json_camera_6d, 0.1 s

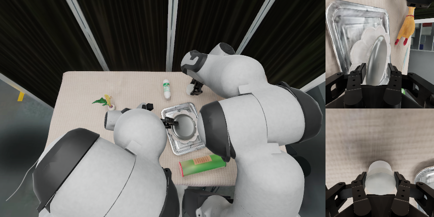R 165 -111 971, -26 38 89, 0 92 -39, 50. L 50 81 863, 83 11 54, 54 -38 -75, 40. Camera 893, 1 -39 -92
{"right": {"position": [0.165, -0.111, 0.971], "rotation": [0.965, 0.106, 0.241, -0.003, 0.921, -0.391], "gripper": 0.050}, "left": {"position": [0.050, 0.081, 0.863], "rotation": [-0.122, -0.920, 0.373, 0.542, -0.377, -0.751], "gripper": 0.040}}

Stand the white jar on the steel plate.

{"right": {"position": [0.166, -0.125, 0.940], "rotation": [0.966, 0.102, 0.238, -0.004, 0.924, -0.381], "gripper": 0.010}, "left": {"position": [0.030, 0.082, 0.865], "rotation": [-0.102, -0.920, 0.377, 0.589, -0.361, -0.723], "gripper": 0.040}}
